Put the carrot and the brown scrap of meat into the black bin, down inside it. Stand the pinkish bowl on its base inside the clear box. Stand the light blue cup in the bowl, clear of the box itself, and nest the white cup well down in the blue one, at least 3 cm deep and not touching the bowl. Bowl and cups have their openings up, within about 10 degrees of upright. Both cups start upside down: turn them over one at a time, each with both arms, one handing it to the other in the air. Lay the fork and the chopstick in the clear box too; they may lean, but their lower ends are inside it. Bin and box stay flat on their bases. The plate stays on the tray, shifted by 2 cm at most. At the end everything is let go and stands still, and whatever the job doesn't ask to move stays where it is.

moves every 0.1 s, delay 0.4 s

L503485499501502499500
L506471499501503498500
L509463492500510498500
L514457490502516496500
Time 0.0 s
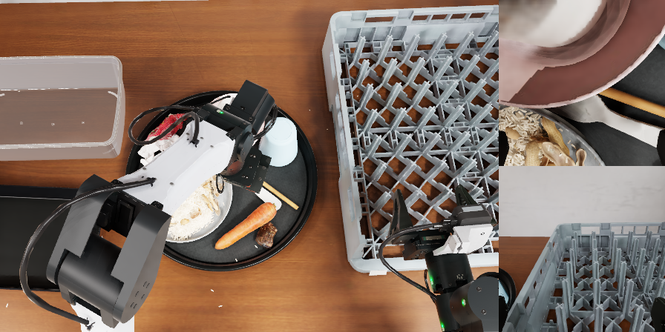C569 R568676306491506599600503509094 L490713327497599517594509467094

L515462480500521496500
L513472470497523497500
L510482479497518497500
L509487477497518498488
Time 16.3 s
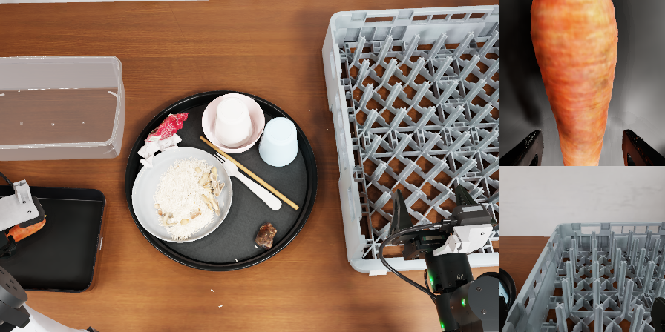C569 R568676306491506599600503509094 L390719293500600498556498417051

L495440509505491505500
L493424515508483507500
L508439513507479506500
L524461509505477504500
L532477505502480501500
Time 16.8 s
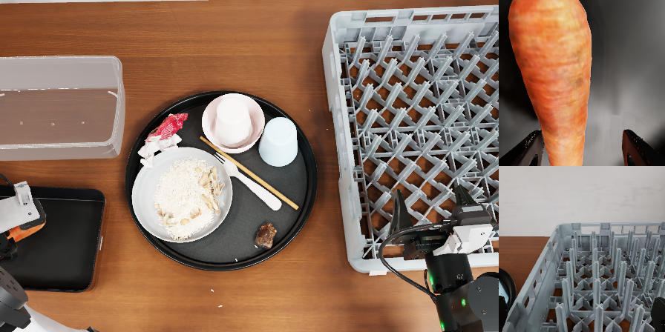C569 R568676306491506599600503509094 L392715292503600495556494418051

L539487505502480500500
L542493504502480500500
L545495505503480501500
L545495505503479501505
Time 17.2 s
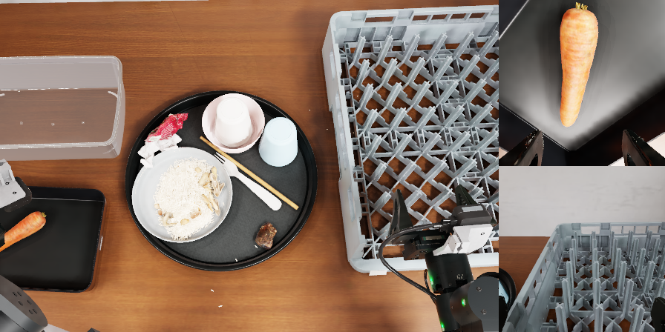C569 R568676306491506599600503509094 L393700293499600498568499427051

L546495504502479501505
L546496504502478501500
L532495503502482501500
L531495502502482501500
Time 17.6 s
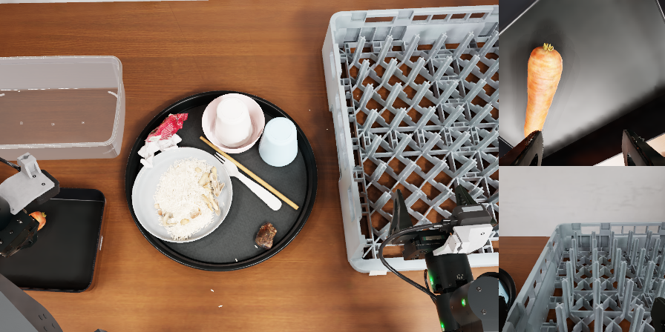C569 R568676306491506599600503509094 L408699293500600497580498440052

L536496503502481501500
L544497503502481501500
L545496503503479501500
L545495502503477501500
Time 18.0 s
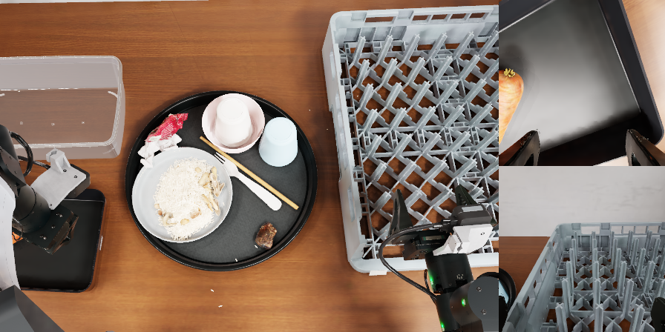C569 R568676306491506599600503509094 L421699294500600497589498454055

L545495502503476501500
L532495501502481500500
L531496500502480500506
L536496500502480500506
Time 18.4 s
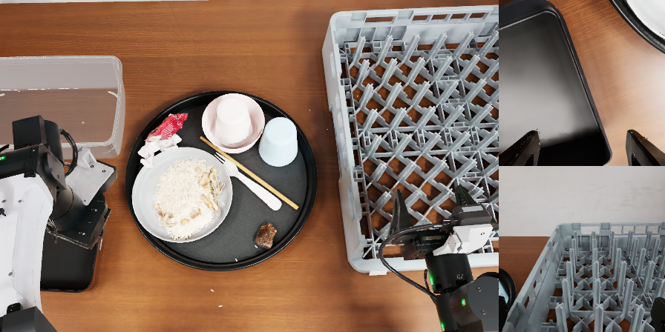C569 R568676306491506599600503509094 L434699295500600497594499466055

L544496500502480500500
L531496500502483500500
L531496500502481500500
L536496502502481501500
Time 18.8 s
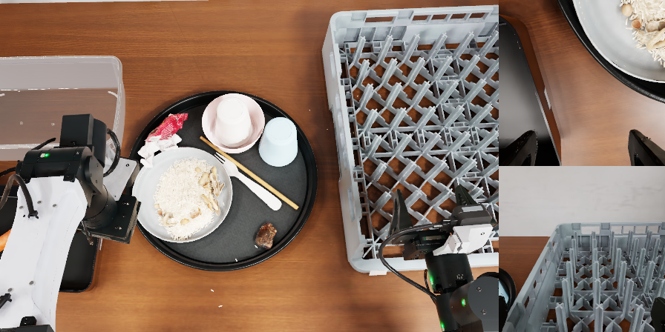C569 R568676306491506599600503509094 L446699296500600498598500481059

L544496503502480501500
L531496504502482500500
L531493508503481500500
L537492509504481500500
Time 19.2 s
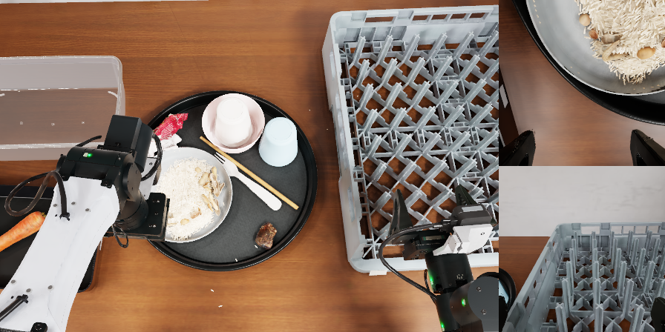C569 R568676306491506599600503509094 L457699295500600498600500494061

L546492510504480500500
L533492508504483500500
L534492509505482499506
L539492509505481499506
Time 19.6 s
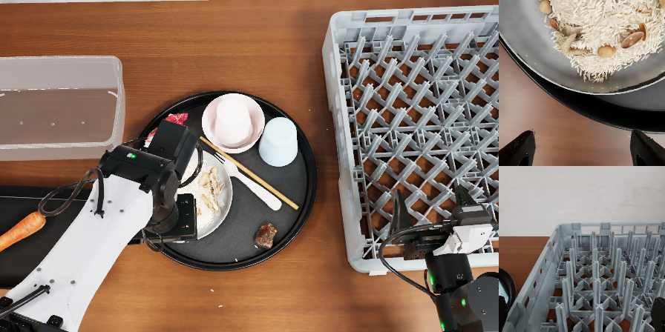C569 R568676306491506599600503509094 L468700294499600495600502508061

L547493510505481499500
L535493509504484499500
L535493508504483499500
L540493508504482499500
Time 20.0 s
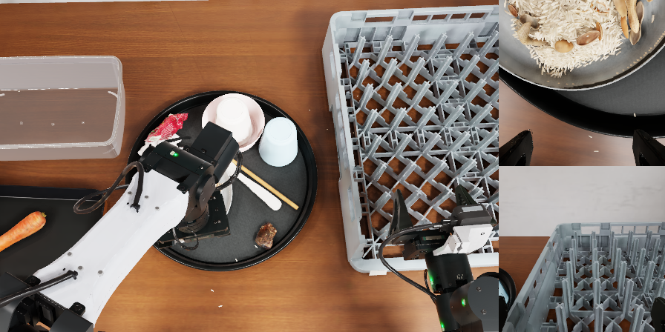C569 R568676306491506599600503509094 L477700294498600495598503520064

L547493507504481499500
L534494506503484499500
L528500506503485499500
L525505506504487499500
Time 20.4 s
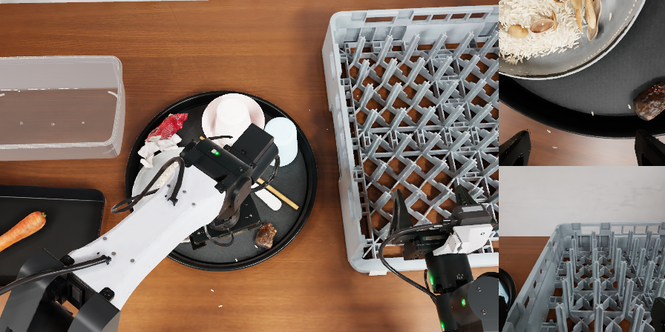C569 R568676306491506599600503509094 L490701295498600496594503535066

L526508504503490499500
L523506504503491499500
L517501505503493498500
L514500505504496498500
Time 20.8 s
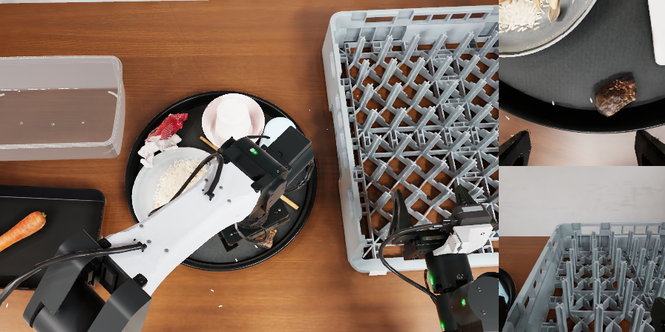C569 R568676306491506599600503509094 L500702296498600497588503548066

L511501504504498498500
L510504503503499499500
L507506500
L505508499
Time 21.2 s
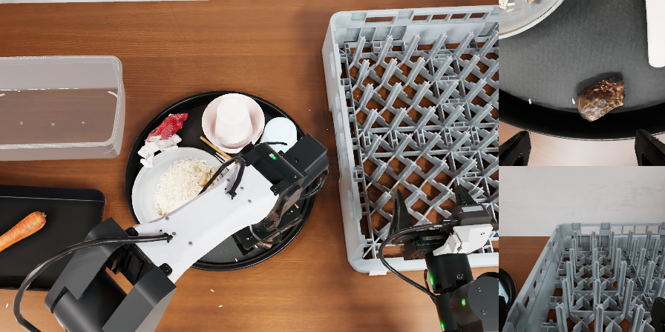C569 R568676306491506599600503509094 L504706296497600496584504554066

L504508497
L503508496
L502506496
L502503496
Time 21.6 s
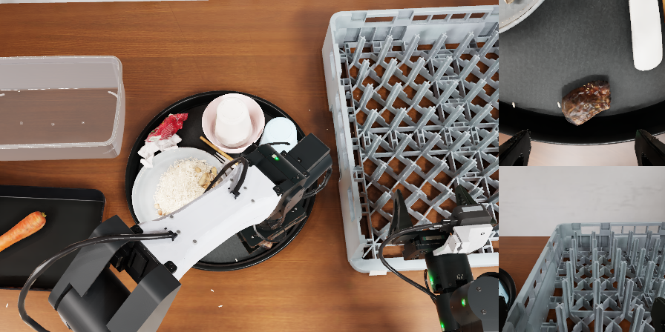C569 R568676306491506599600503509094 L506708297500600499583501555066

L502502497
L502501497
L502501497
L502501497
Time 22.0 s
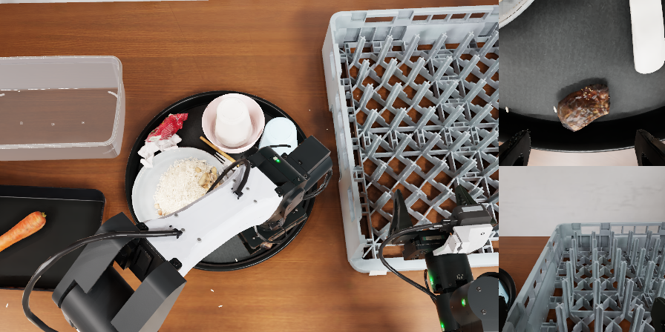C569 R568676306491506599600503509094 L507710297500600499583501555066

L502501497
L502501497
L502501498
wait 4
L498503502
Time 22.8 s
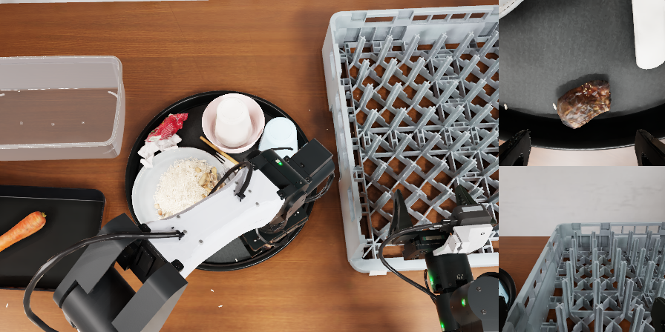C569 R568676306491506599600503509094 L507710297500600499583501555066

L497505503501499501500
L495507503
L495507504500498502500
L495507504
L496508505
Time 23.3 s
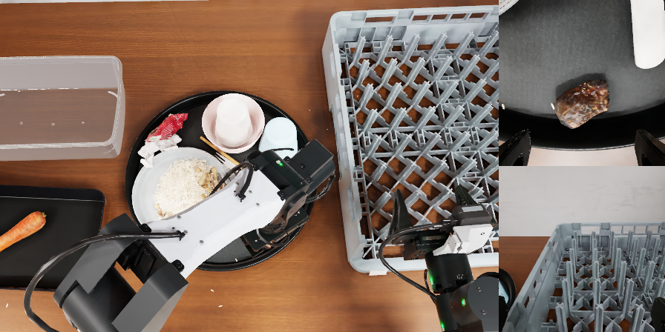C569 R568676306491506599600503509094 L508710297500600499583500555066

L496508505
L495506503
L495506503
L496507504
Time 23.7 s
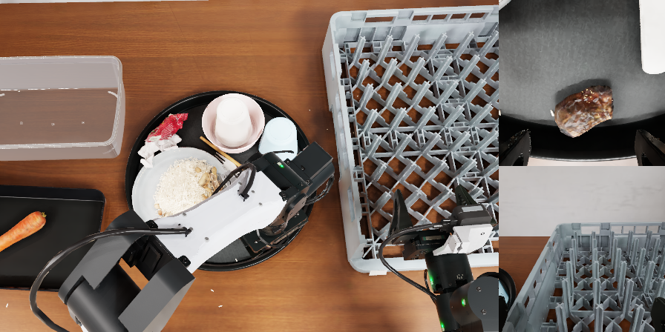C569 R568676306491506599600503509094 L508713297499600498583501556066

L496508504
L495506503
L495506503
L495507504
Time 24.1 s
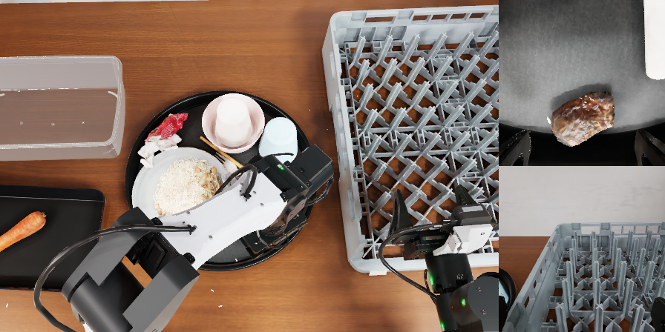C569 R568676306491506599600503509094 L508715297500600498583501556066

L495509504
L494506503
L495504504
L495504504
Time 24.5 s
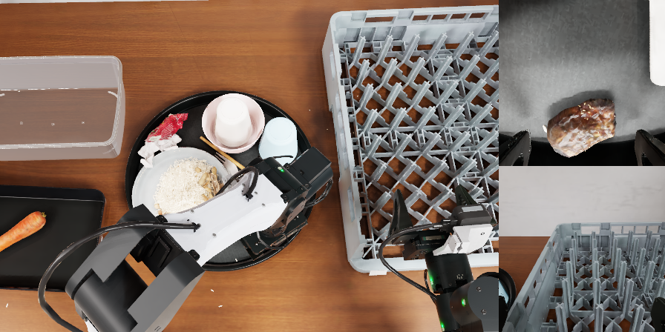C569 R568676306491506599600503509094 L508717297500600499583501556066

L496505504
L495505504
L495505504
L500500500500500500500
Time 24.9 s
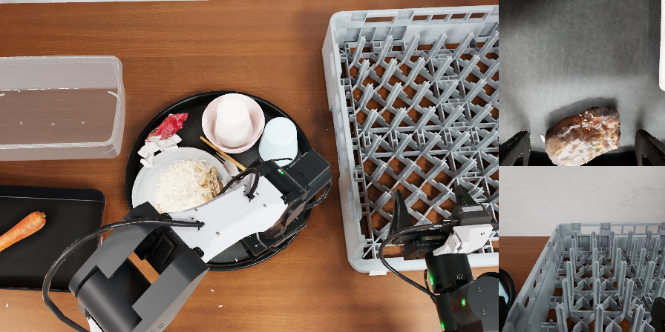C569 R568676306491506599600503509094 L508719296499600498583502556066

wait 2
L498500501
L498500502500499500495
L499500501500499500495
L499500501500500500492
L499500501500500500492
L499500501500500500492
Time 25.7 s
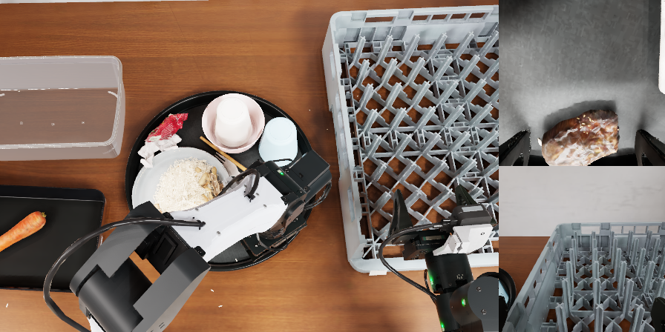C569 R568676306491506599600503509094 L508720297500600499583501556065

L499500501500500500492
L499500501500500500492
L499500501500500500492
L499500501500500500492
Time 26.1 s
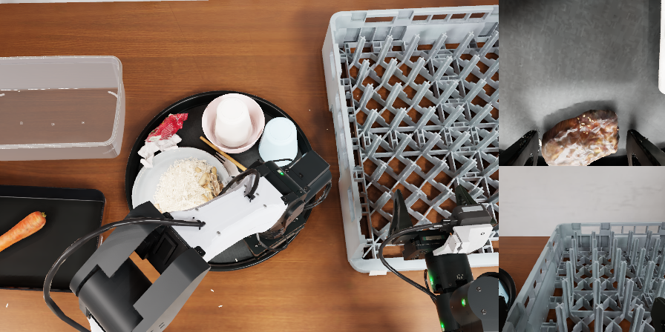C569 R568676306491506599600503509094 L508720297500600499583501556054

L499500500500500500492
L500500500500500500492
L500500500500500500495
L500500500500500500495
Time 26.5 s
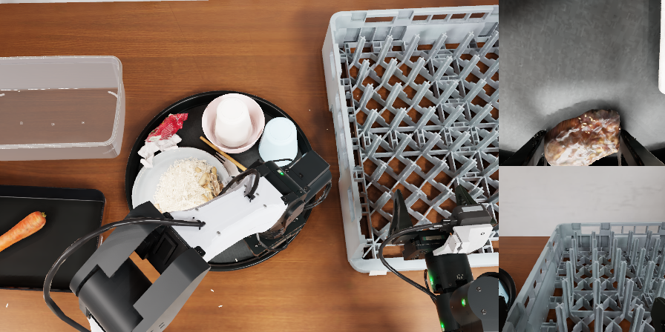C569 R568676306491506599600503509094 L508720297500600499583501556043

L500500500500500500506
hold
L504483504502500498500
L507465507504500497500
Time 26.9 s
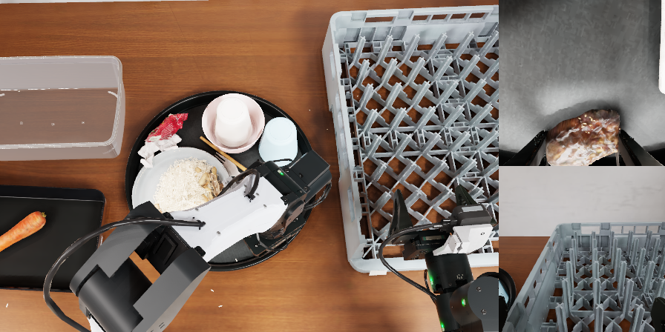C569 R568676306491506599600503509094 L508720297500600499583501556042

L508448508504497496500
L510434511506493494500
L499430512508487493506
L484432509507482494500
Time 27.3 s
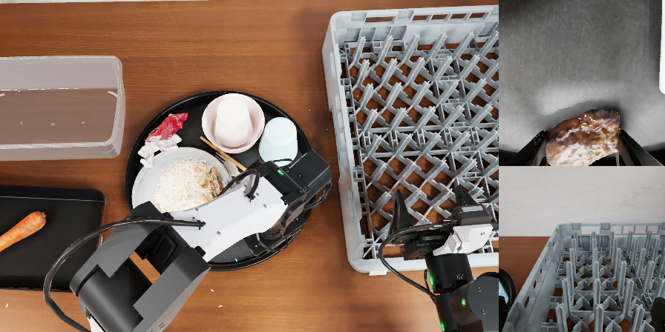C569 R568676306491506599600503509094 L507720296499600498583502556042

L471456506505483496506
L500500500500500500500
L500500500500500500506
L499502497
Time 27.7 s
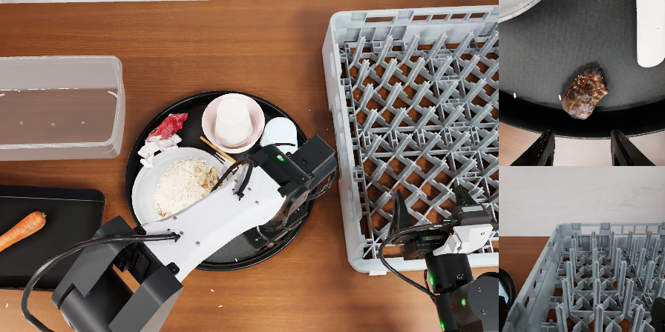C569 R568676306491506599600503509094 L506704296498600498579503561036

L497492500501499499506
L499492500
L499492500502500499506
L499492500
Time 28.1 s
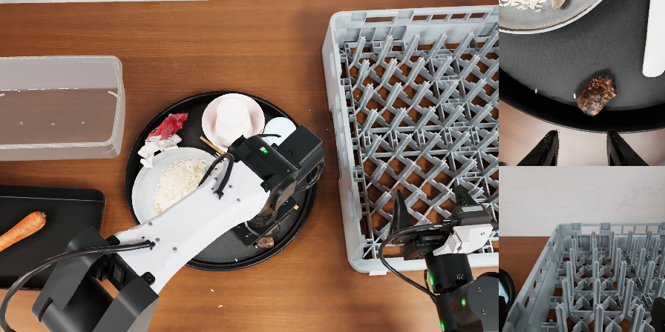C569 R568676306491506599600503509094 L502701297499600498574502567031

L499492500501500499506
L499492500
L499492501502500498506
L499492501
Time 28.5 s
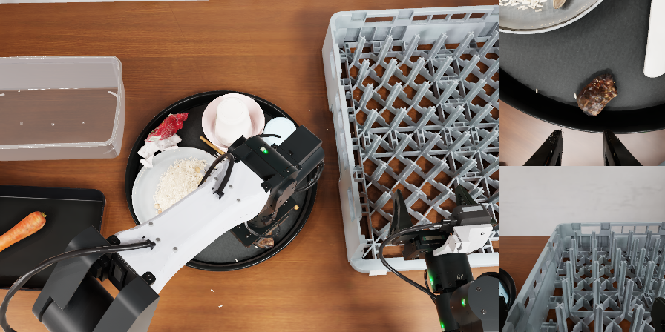C569 R568676306491506599600503509094 L502701297498600498574503567027

L499492501502500499506
L499491500
L500491501502500498506
L500491501
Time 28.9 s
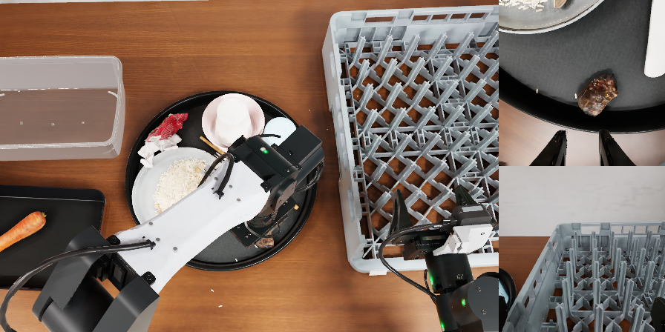C569 R568676306491506599600503509094 L502701296498600498574503567021

L500491501502500498506
L500491501
L500491501502500498506
L500492501
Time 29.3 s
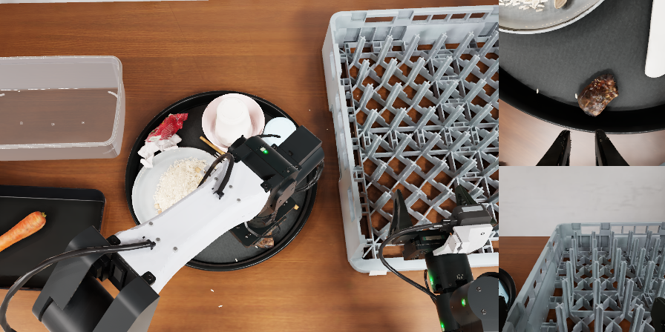C569 R568676306491506599600503509094 L502701296498600498574503567016

L500493501501500499506
L499497500
L499498501500500500506
L500498501
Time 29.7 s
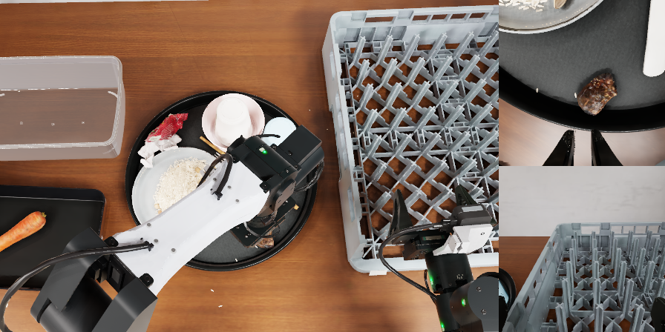C569 R568676306491506599600503509094 L502700296499600499574502567011

L500498501500500500506
L500498501
L500498501500500500506
L500498501
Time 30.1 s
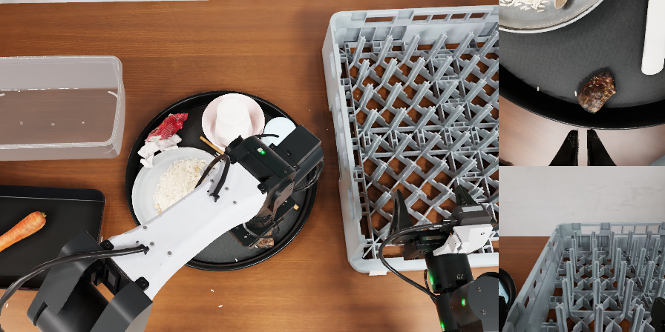C569 R568676306491506599600503509094 L502699296499600499574501567007

L500498502500500499506
L501498502
L501498502501500499506
L501498502
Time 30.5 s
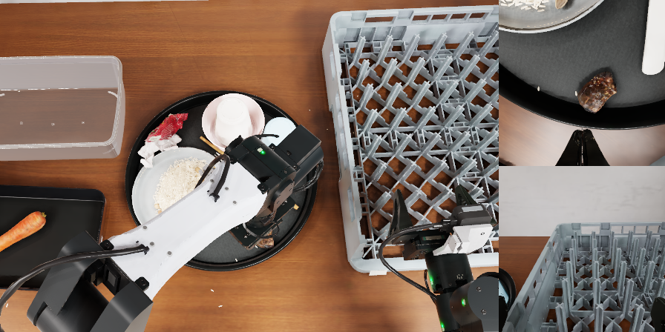C569 R568676306491506599600503509094 L502699296499600499574501567002

L501498502
L506505503501501499540
L510510503502502498540
L511514503501503499540
L507516499499503501526
L504519496498503502513
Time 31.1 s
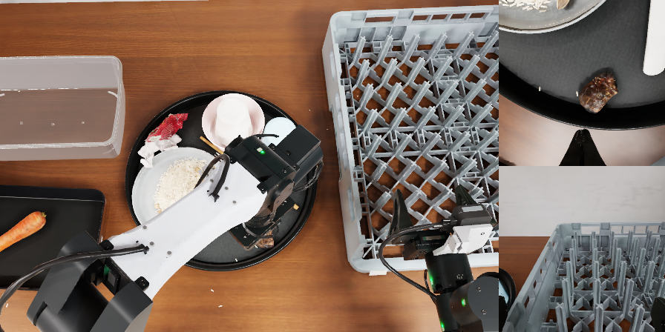C569 R568676306491506599600503509094 L502699296499600499574502567009

L503521495498503502500
L502521494497503503500
L502521494497503503500
L502521495497503503500
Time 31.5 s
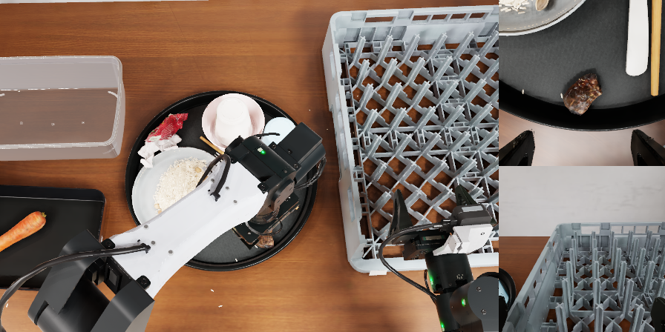C569 R568676306491506599600503509094 L504700299503600502574497567061

L502520494498502503500
L501518494497502503500
L501515494497502503500
L500513495498502503500
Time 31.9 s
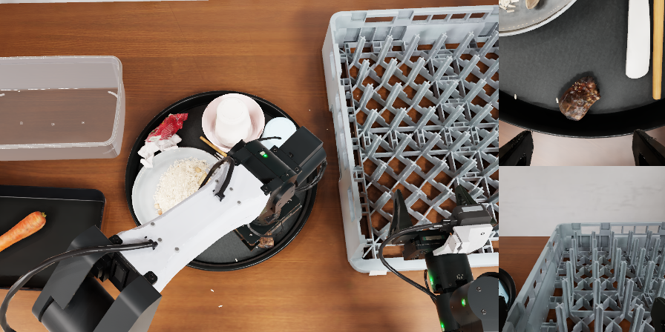C569 R568676306491506599600503509094 L505703299503600502575496566063

L500512495498502502500
L500512495498502502500
L500511495498502503500
L500510495498502502500
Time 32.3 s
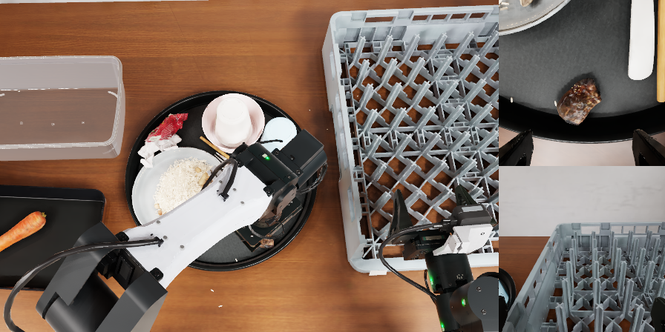C569 R568676306491506599600503509094 L505705299503600502575496566063

L500510495498502502500
L500510495498502503500
L501510495498501502500
L501510495498501502500
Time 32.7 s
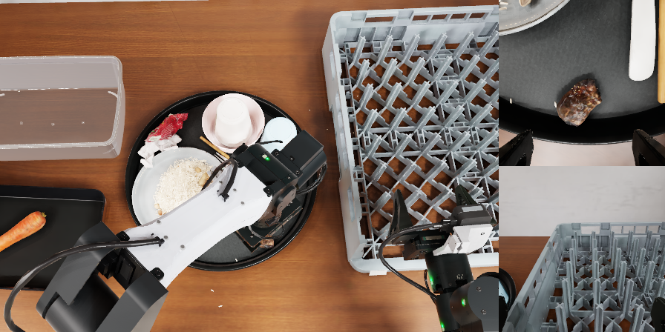C569 R568676306491506599600503509094 L505706299503600502576496565063

L500510495498501502500
L500510495498502502500
L501510495498502502500
L501510495498502502500
L501510495498501502500
L501510495498501502500
L501510495498502502500
L501510495498502502500
L501510495498502502500
L501510495498501502500
L501510495498501502500
L501510495498501502500
L501510495498502502500
L501510495498502502500
L500509496498501502500
L500508496498501502500
L500508496498501502500
L500509497498505502500
L500509497498509502500
L500510498499515502495
L501510498499520502495
L500511498499524503492
L500511498499526503492
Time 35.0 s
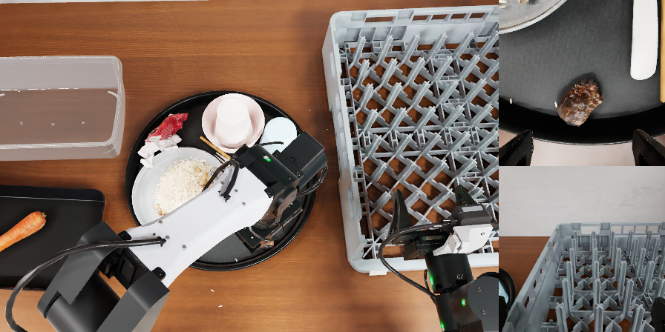C569 R568676306491506599600503509094 L505706298502600502577497564063

L500511499499527503492
L500511499499527502495
L500510499499523502495
L499510499499519502500
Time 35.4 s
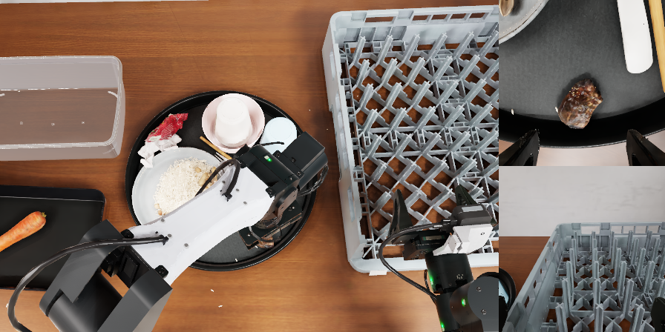C569 R568676306491506599600503509094 L506707299502600502587497550054

L499509498498513502500
L499509498498508502500
L499508498498504502500
L499507498498502502500
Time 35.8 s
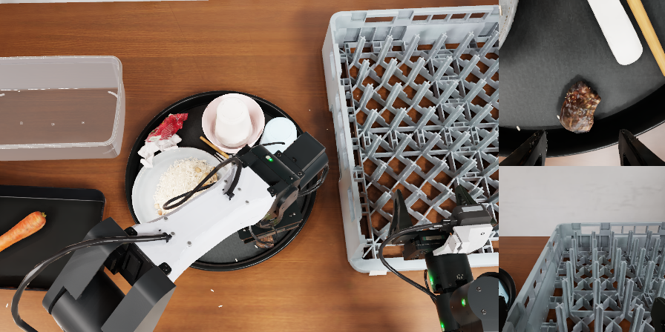C569 R568676306491506599600503509094 L506708299502600502595497531046

L499507498
L499507498
L499507498
L499507498
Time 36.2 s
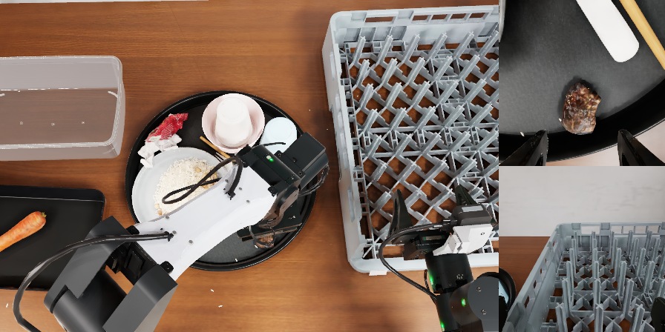C569 R568676306491506599600503509094 L506708299502600501598498521045

L499507498
L499507498
L499505498
L500503499
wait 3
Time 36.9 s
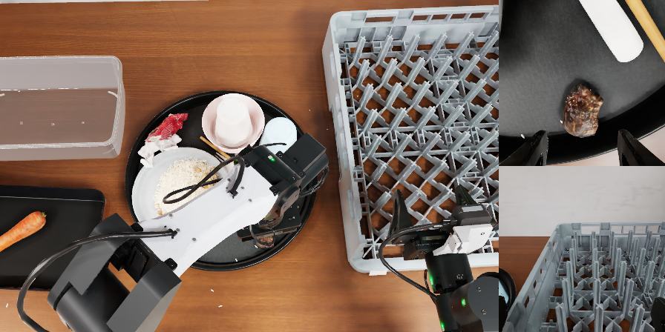C569 R568676306491506599600503509094 L506709299501600500598499521045

hold
L500503499
L500506498
L500509498
L500510497499501501500
L500510497
L501510497499501502500
L501507497
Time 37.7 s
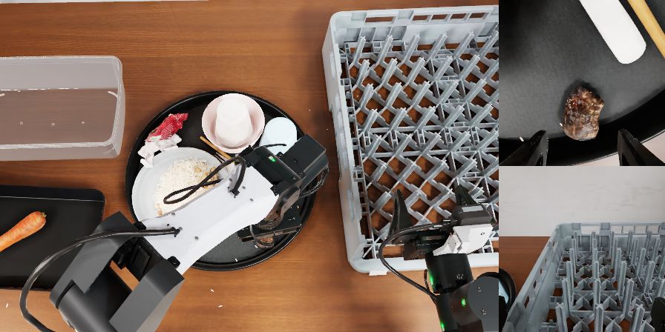C569 R568676306491506599600503509094 L506710299501600500598499520045

L501507498
L501507499
L501509499
L500508498
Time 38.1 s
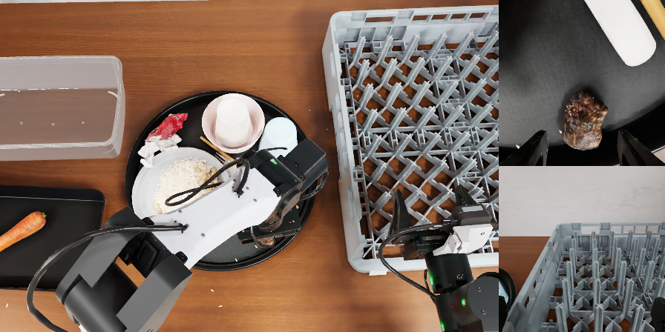C569 R568676306491506599600503509094 L506713298500600499598500520045

L499509498
L499509499
L499510498
L499508498
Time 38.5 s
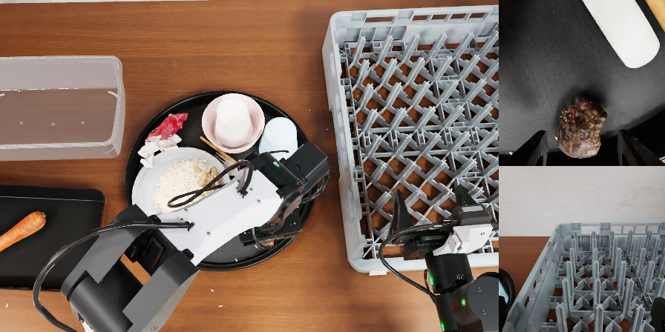C569 R568676306491506599600503509094 L507716298499600499598501519045

L499506499
L500506499
L499506499
L499507499
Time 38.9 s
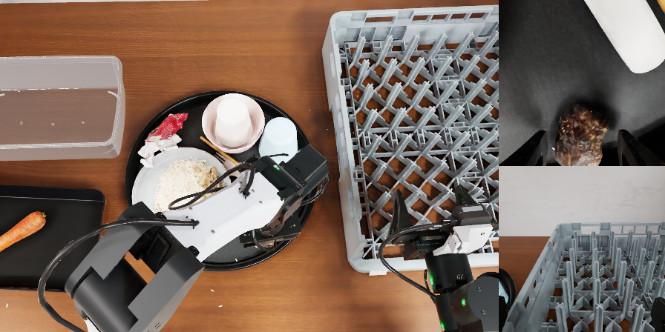C569 R568676306491506599600503509094 L507718298500600499598501519045

L499506499
L499507499
L500500500
L500500500500500500500
